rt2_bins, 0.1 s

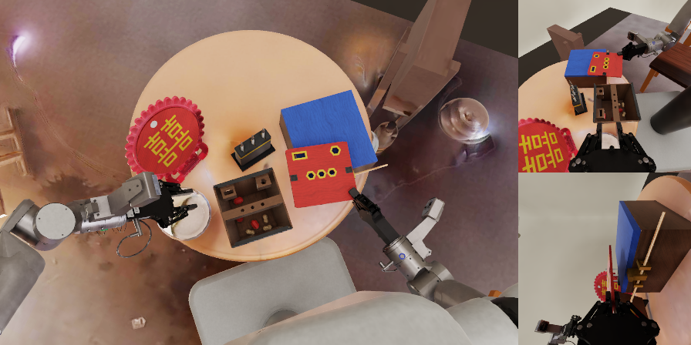R 259 -243 137, 95 31 1, 1 3 -100, 5. L 342 100 270, -5 -82 -58, -100 6 0, 23. Camera 141 28 1176, 22 -8 -97, -35 -94 0

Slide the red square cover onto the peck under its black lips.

0 126 130 128 128 128 131 255 128 128 128 128 128 128 169
